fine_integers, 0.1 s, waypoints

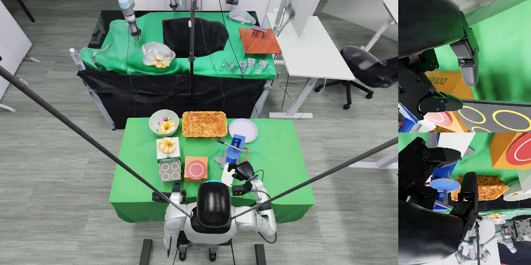R 253 -120 194, 22 42 -88, 66 60 45, 22, tips -3 73 124, 2 103 125, -40 49 63. L 221 185 90, 99 9 -10, 12 -24 96, 24, tips -13 -71 122, -12 -104 121, -51 -47 58. Camera -164 47 1265, 53 1 -85, 3 -100 1
25271,-12018,19424,11647,27736,7625,2198,-255,7321,12414,211,10281,12452,-4002,4937,6304,22075,18477,8999,14421,12249,13949,2402,-1312,-7091,12243,-1175,-10428,12147,-5056,-4731,5763

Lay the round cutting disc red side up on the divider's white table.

29219,-367,14464,10097,31042,4539,3,-194,8424,12034,430,9358,12114,-4002,4937,6303,20671,18783,12932,16931,4314,17174,3043,-1304,-7152,12228,-1152,-10347,12127,-5056,-4731,5763
